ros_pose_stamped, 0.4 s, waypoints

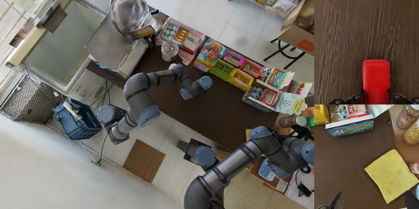R 251 -619 333, 25 -8 -96, -29 -96 0, 87. L 444 -161 20, 14 -1 -99, -4 -100 0, 29. Camera 12 -10 1330, 15 6 -99, 39 -92 0
right_pose: {position: {x: 0.2510, y: -0.6189, z: 0.3327}, orientation: {x: 0.980, y: -0.148, z: 0.131, w: 0.019}}
right_gripper: {position: 0.0868}
left_pose: {position: {x: 0.4439, y: -0.1615, z: 0.0197}, orientation: {x: 0.997, y: -0.020, z: 0.068, w: 0.001}}
left_gripper: {position: 0.0293}

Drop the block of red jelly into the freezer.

right_pose: {position: {x: 0.2512, y: -0.6188, z: 0.3329}, orientation: {x: 0.980, y: -0.147, z: 0.131, w: 0.019}}
right_gripper: {position: 0.0876}
left_pose: {position: {x: 0.4431, y: -0.1603, z: 0.0364}, orientation: {x: 0.997, y: -0.020, z: 0.068, w: 0.002}}
left_gripper: {position: 0.0000}
